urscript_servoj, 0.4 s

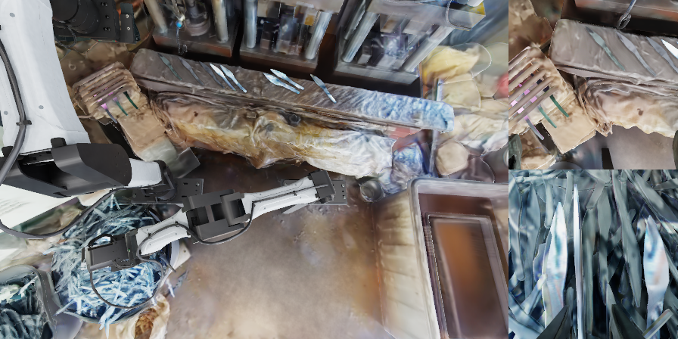R joints 108 167 131 -16 4 5, -189 407 414, -12 62 -77, 98 20 0, 26. L joints 13 76 99 -83 5 11, 273 278 831, 50 2 -87, 1 -100 -1, 98. Camera -136 -4 1216, 29 -5 -96, 0 -100 5
servoj([1.8791, 2.9070, 2.2879, -0.2709, 0.0722, 0.0829]) # right
rq_move(187) # right
servoj([0.2353, 1.3265, 1.7271, -1.4565, 0.0939, 0.1960]) # left
rq_move(0) # left

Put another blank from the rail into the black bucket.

servoj([1.8870, 2.6117, 2.0257, -0.3263, 0.0706, 0.0716]) # right
rq_move(167) # right
